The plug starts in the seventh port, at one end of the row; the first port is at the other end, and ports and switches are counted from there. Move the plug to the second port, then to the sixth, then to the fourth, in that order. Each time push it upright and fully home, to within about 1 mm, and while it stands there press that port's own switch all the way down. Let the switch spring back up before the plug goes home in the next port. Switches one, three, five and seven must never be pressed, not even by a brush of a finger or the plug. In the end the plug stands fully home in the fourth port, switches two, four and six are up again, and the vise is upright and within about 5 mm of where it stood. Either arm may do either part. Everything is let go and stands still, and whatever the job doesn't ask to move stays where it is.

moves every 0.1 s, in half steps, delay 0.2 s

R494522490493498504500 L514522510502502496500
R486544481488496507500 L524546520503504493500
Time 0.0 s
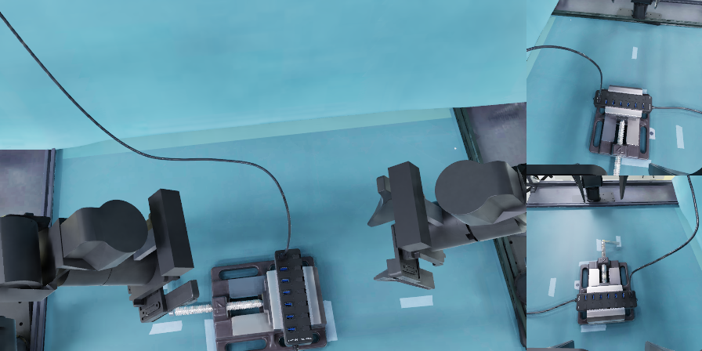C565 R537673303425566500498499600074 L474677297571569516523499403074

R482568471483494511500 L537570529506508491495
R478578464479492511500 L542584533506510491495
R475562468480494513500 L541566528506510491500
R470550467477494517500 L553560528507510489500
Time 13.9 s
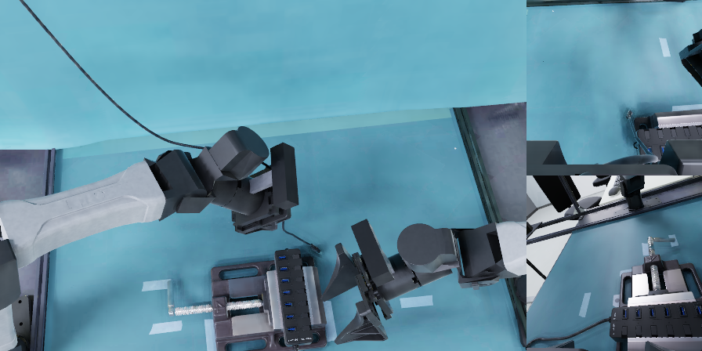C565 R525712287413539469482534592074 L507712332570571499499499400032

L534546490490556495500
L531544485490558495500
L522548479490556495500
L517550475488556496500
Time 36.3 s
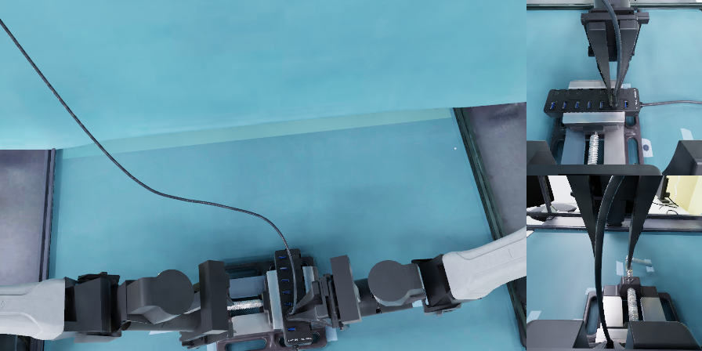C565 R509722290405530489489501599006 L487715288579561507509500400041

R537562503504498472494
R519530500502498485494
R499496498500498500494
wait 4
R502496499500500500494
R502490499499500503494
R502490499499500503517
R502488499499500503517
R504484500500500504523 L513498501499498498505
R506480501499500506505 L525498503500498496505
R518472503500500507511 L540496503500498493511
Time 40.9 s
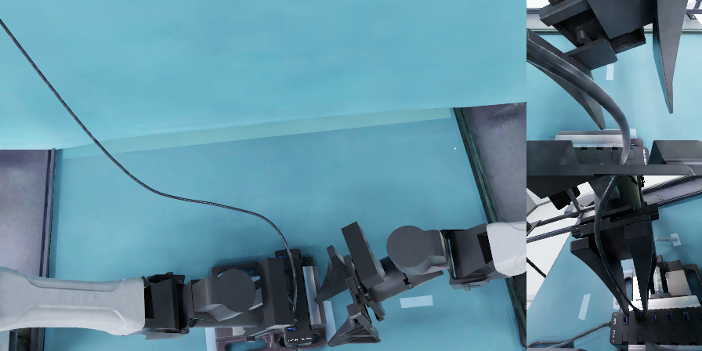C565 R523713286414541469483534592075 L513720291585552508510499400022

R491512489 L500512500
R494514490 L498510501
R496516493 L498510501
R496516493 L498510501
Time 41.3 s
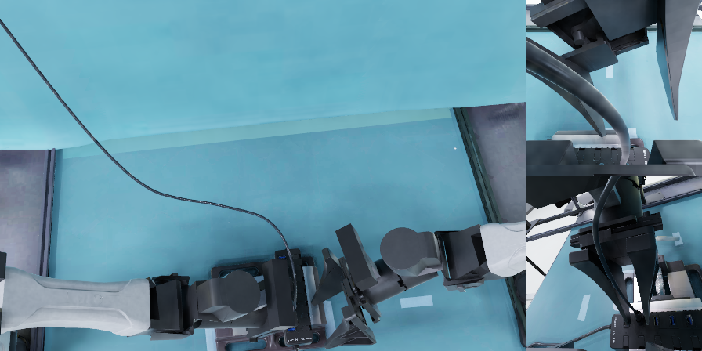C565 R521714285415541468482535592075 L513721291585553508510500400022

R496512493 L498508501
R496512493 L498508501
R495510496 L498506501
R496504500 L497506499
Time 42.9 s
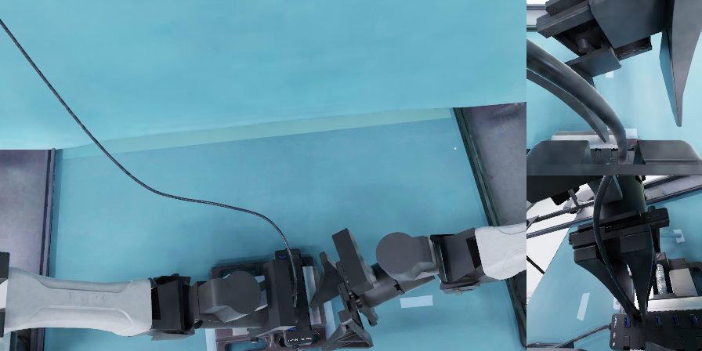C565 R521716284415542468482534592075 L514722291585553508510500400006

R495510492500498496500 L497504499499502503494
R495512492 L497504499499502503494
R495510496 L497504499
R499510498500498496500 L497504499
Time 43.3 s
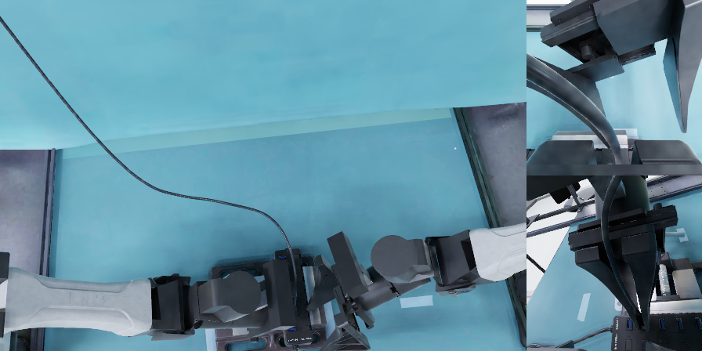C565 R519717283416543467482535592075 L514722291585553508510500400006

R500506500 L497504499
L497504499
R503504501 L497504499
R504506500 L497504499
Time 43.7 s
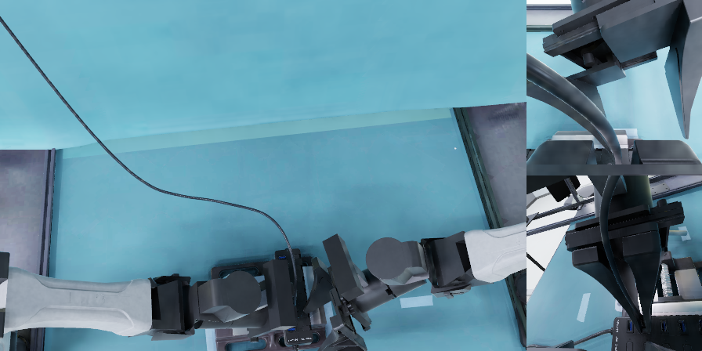C565 R518717283416544467482535592075 L514722291585553508510500400006

R504506500 L497504499
R504506500 L497504499
R504506500 L497504499
R504506500 L497504499
R504504500 L496504498
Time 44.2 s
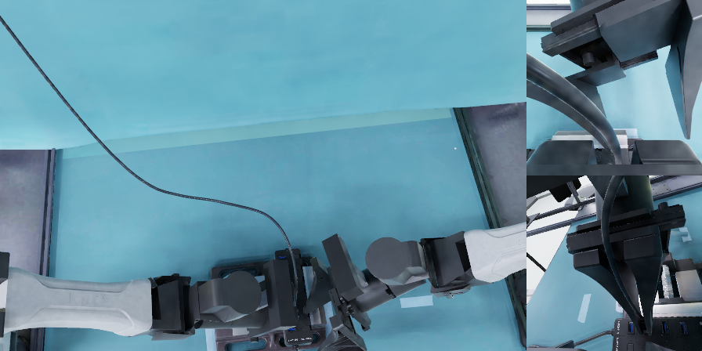C565 R518717282417544466481535592075 L514722291585553508510500400006

L498504497
L498504497
L497504499
hold
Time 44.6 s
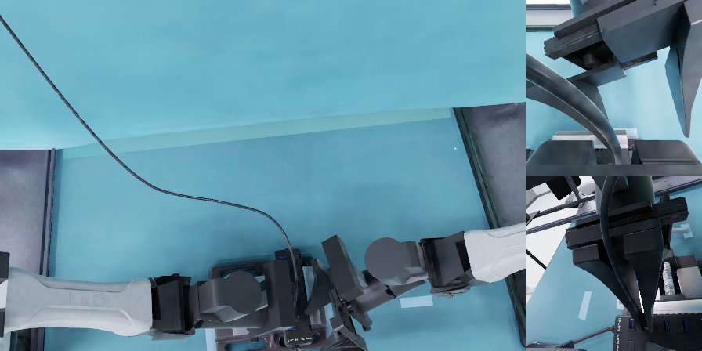C565 R519718282417545466481535592075 L514722291585553508510500400006

R497500502 L497504499498500501514
R495500503 L499504498498500501506
R495500503 L496504498498500501505
R493500504 L504494502501498497493
R495500503 L507488503501498494500
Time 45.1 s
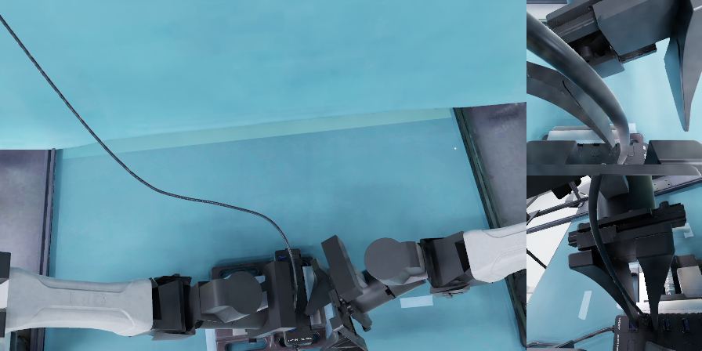C565 R519718282418545466481536592075 L512724291582556507509500400008

R495500503 L507490503501498494500
R496500505 L505490504
R496500505 L504492502
R495502503501502502500 L504492502
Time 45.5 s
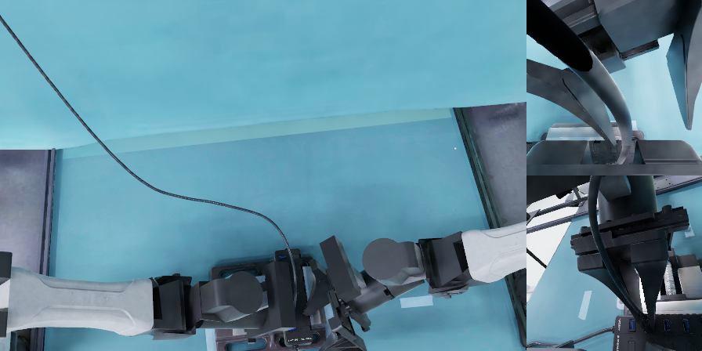C565 R519718282418545465481536591075 L512724291582556507509500400010

R495502503 L504492502
R494504501502502499500 L504492502
R494504501 L505492504
R495508503502502499500 L504492502501498494490
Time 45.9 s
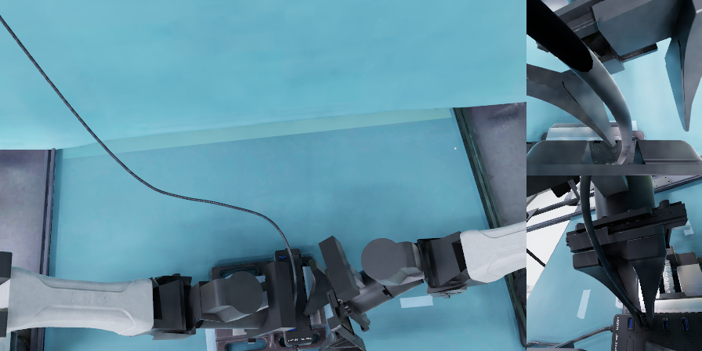C565 R519719282418546466482536592075 L512724291582556507509500400010

R499516503502502496500 L504492502501498494490
R502520503501502494500 L503492501501498497494
R504520502501502494500 L503492501501500497494
R507518503 L503492501501500497494
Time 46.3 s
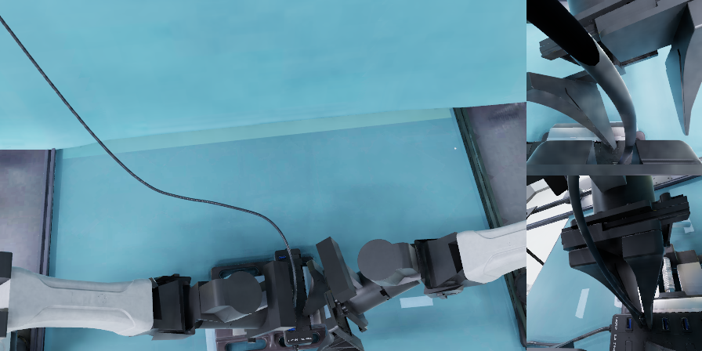C565 R518721282419547466482536592075 L512724291583555508509500400006

R508520502501502494500 L503492501
R508520502501502494500 L503492501
R508520502501502494500 L503492501
R508520502501502494500 L503492501
R508520502501502494500 L503494501
R508520502501502494500 L503494501
R508520502501502494500 L503494501
R509518504501502494500 L503494501
R511518503500500493500 L503494501
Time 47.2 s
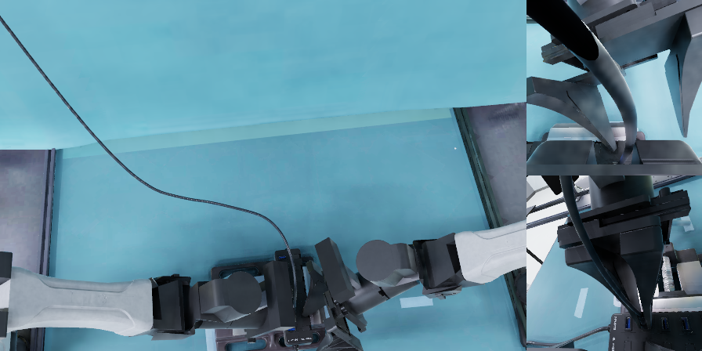C565 R518721282419547466482536592074 L512724291583555508509500400006

R511518503500500493500 L503494501
R510518501500500493500 L503494501
R510518501500500493500 L503494501
R510518501500500493500 L503494501
R510518501500500493500 L503494501
R507502500502500499500 L503494501501500497514
R506486501500500504500 L503494501501500497507
R513478501 L504492500501500497506
R519472504500500507500 L500496500500500500493
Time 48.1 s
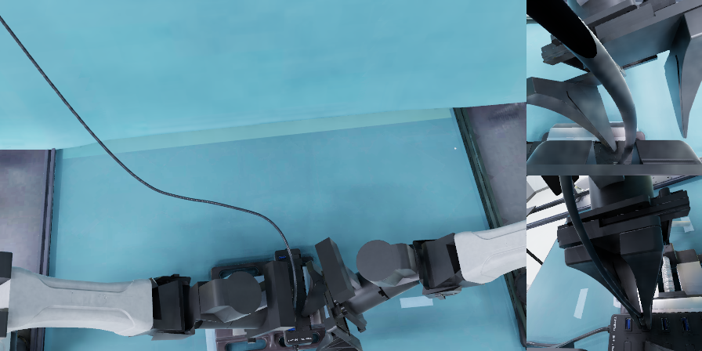C565 R518721282418547466482536592074 L513723291584554508509500400019

R530466503501500509500 L498500501499500503505
R533458503499502510500 L500498500
R528458504499502510500
R521456503499500513500
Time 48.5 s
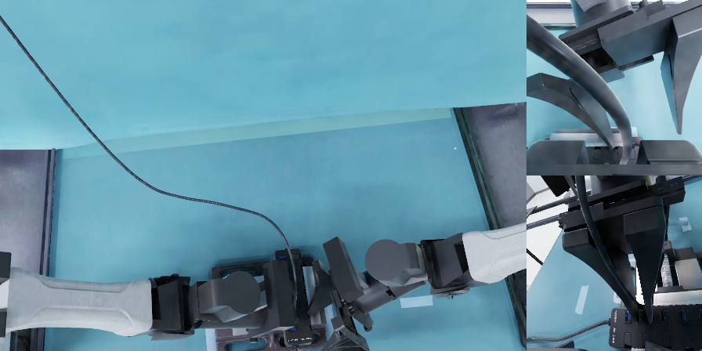C565 R522721283418546467482535592074 L513723291585553508509500400012

R507456500499500513500
R498456501499500513500
R493456500499500513500
R490456499500500514500
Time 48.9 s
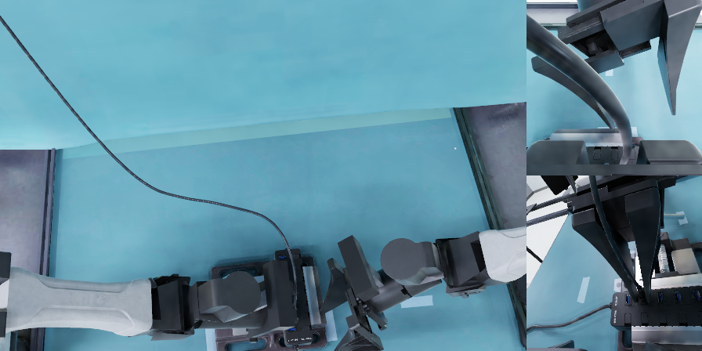C565 R526721283418547467483535592074 L513722291584553508509500400012

R490456499500500514500
R490456499498500515500
R490460499499500513500 L498504501
R492472498499498510500
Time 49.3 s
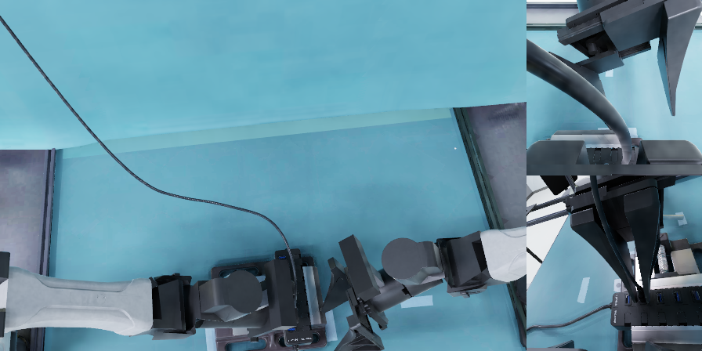C565 R526719283417545467483535592074 L513722291584554508509500400012

R493484500
R493488500
R493490500
R494490499
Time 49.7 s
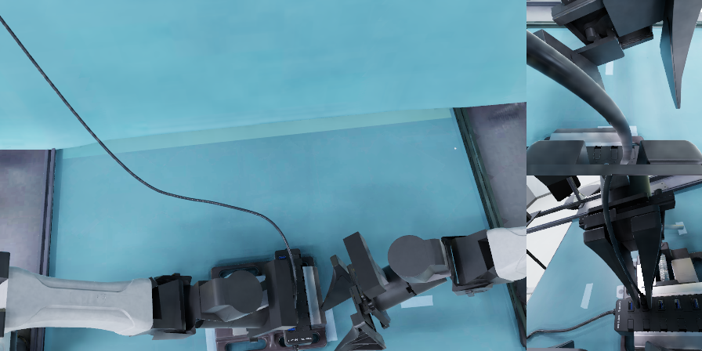C565 R526717283416544467482534592074 L513722291584554508509500400012

R494490499
R494494499
R497494499
R497496499
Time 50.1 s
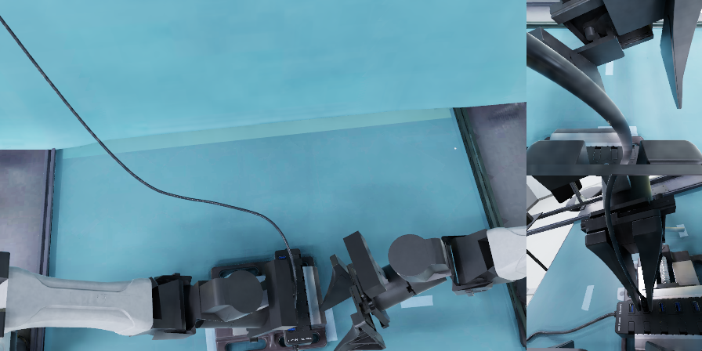C565 R525716283416542467481534592074 L513722291584554508509500400012

hold
hold
hold
hold
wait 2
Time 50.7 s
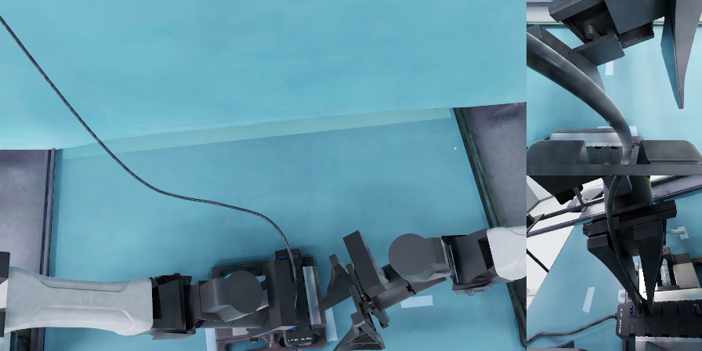C565 R525715283415542466480534592074 L513722291584554508509500400012

L500500500500500500488
L500500500500500500488
L502500499500500500494
L502500499500500500494
L500500500500500500494
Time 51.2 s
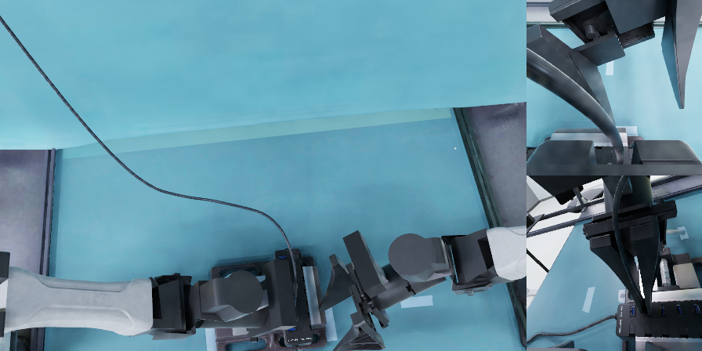C565 R525715283415542466480534592074 L513722291584554508509500400006

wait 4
L510478501502500492494
L518458503504500483494
L527436505504500476494
L535416507504500469494
L536408505505500466494
L541398505505500464494
L541394505505500464494
L542390507504500462494
L536402505505500466494
L532414506504500472494
L525428503504500476494
L521442503503500482494
L517448501504500483494
L514456503503500486494
L514456503503500486494
L514454503503500486494
L514456503503500486494
L514454503503500486494
L514456503503500486494
L515454502503500486494
L514456503501500487494
L514456503501500487494
L513458501501500487494
L514460500501500487494
L513472501501500490494
L500526500
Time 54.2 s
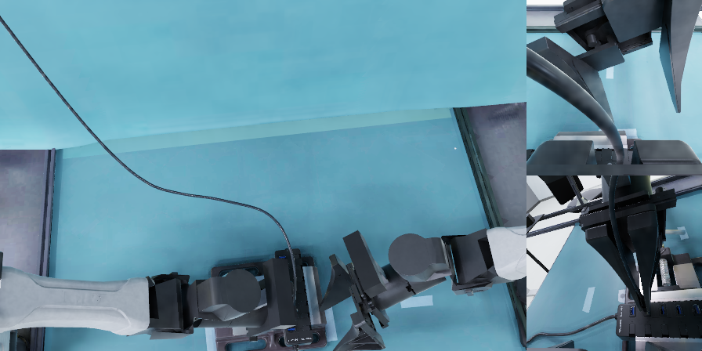C565 R525715283415542466480534592074 L515713291588547508509500400006

L477582498498500523494
L472596496496500528494
L472588496498500527494
L475566497498500520494
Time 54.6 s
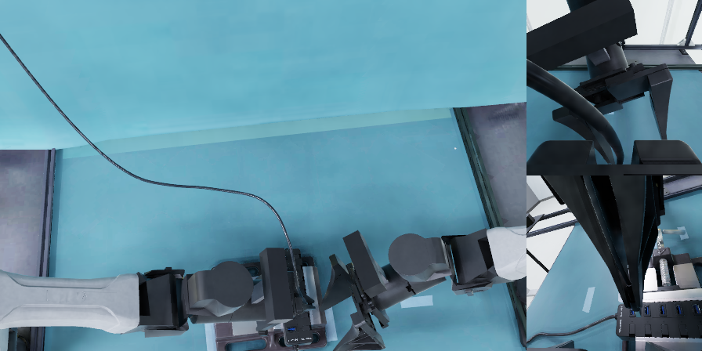C565 R525715283415542466480534592074 L518708292591540509509500400006

L485530498499500510494
L497502499
L504490500
L506488501
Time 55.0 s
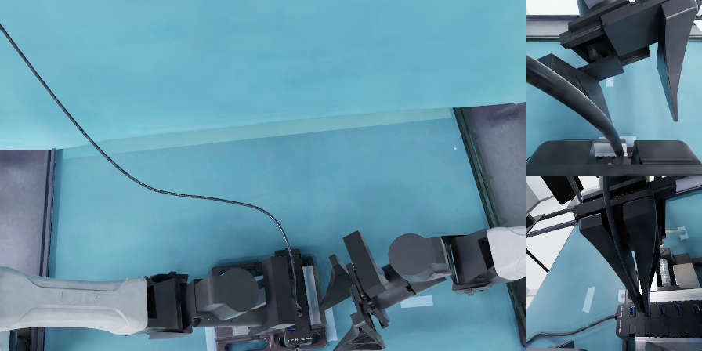C565 R525715283415542466480534592074 L514718291586550508509500400006

L506488501
L506488501
L506488501
L506490501
L506490501
L506490501
L504490500
R496500517499506498500 L501490513
R493500530499510498500 L498490527
R488500548499514498500 L494492539
R486502556499516498500 L491492553500502500494
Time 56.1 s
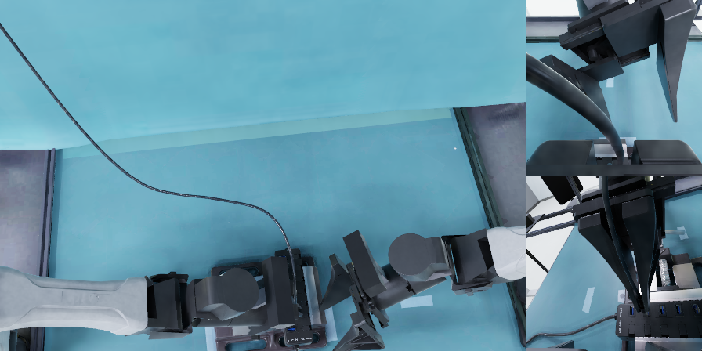C565 R524715285415541468482534592074 L515717292587549508509501400006

R482504558499518498500 L488494557
R482508558500518496500 L488494552
R478506556498516497500 L490496544498506501494
R477504554499516498500 L489498540498506501494
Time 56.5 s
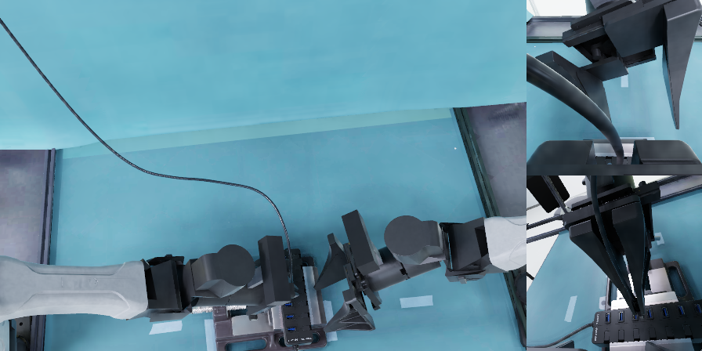C565 R522715294412542476491534594074 L513717302587549511511501401006

R480504548499512498500 L491500531499506503494
R483504541499510498500 L492502529499506503494
R486502530499508498500 L494504520498506504494
R489502521 L494508513498506504494
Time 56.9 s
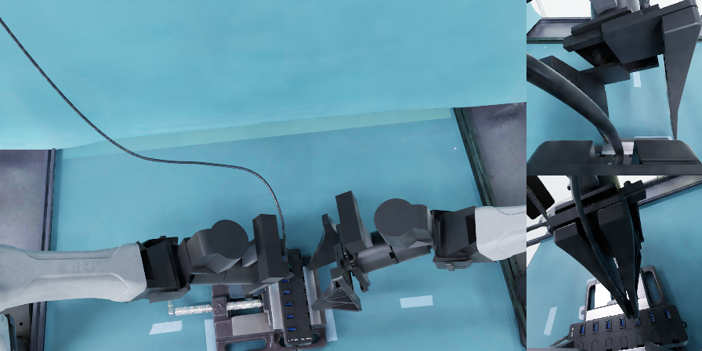C565 R518715302411542483498534594074 L512716308587548511511502401006

R495504510 L494510506496504505494
R499506506 L496512500496504505494
R500506504 L496512498496504505494
R501504502 L496512500496504505494
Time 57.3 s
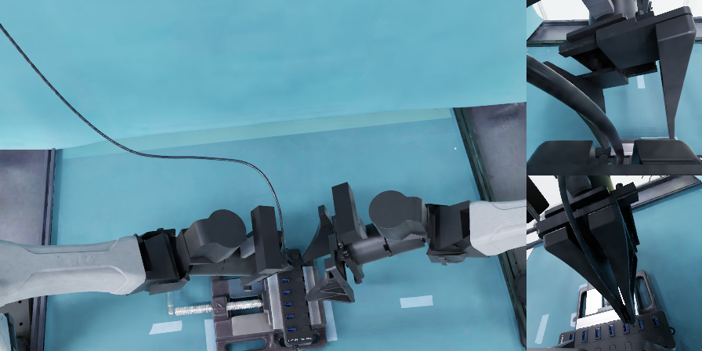C565 R517715304411542485500534594074 L512716310587547510510502401006

R501504502 L496512500496502505494
R499504503 L496512500496502505494
R501504502 L496512500496500505494
L497510499
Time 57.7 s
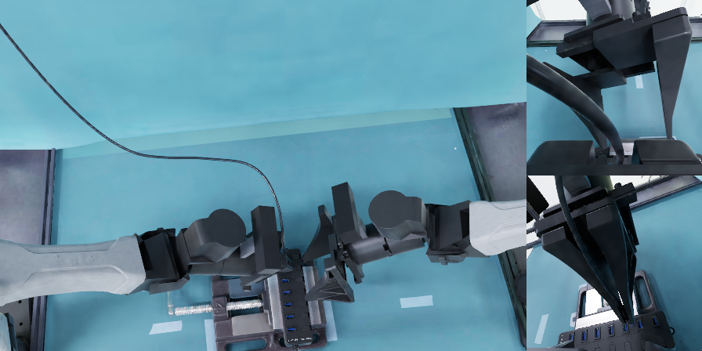C565 R517715304411542485500534594074 L511716310587548509509502400006

L497508499
L500506500
hold
hold
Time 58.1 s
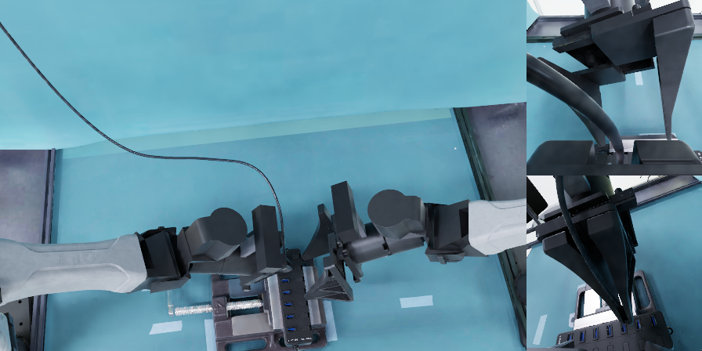C565 R517715305411542485501534594074 L511717310587550508508501400006

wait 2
R499502498 L500504504
R499502498 L499510510499498503494
L499510510
R498504497 L500508507
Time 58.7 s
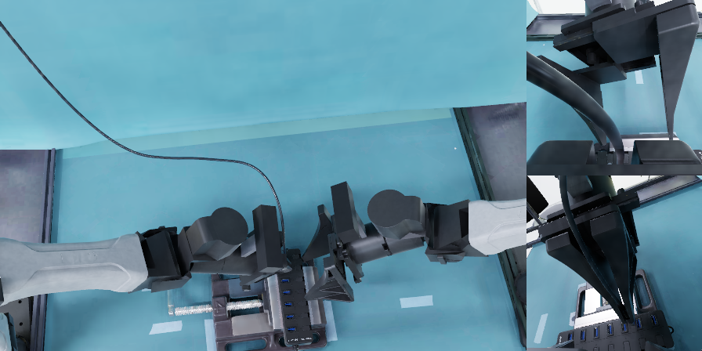C565 R517716305411543485500534594074 L511718311586550508509500400006

R496504493499498498500 L499508503
R495506492 L500508500
R495506492 L500508500
R495508492499498498500 L500508500
